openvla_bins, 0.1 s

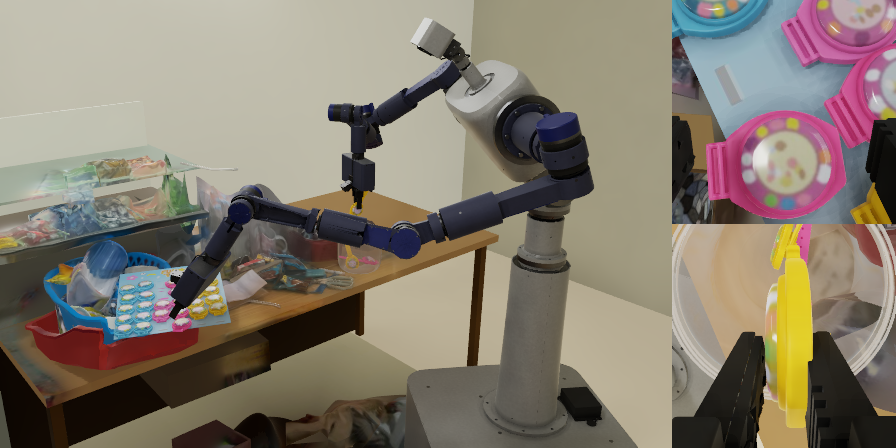R 68 -61 2208, 0 94 33, -41 -30 86, 10. L -346 185 1575, -53 74 41, 24 -34 91, 50. Camera 914, 0 -94 -34

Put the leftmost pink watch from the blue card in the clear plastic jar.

131 139 136 128 128 128 0 128 133 130 128 128 128 152
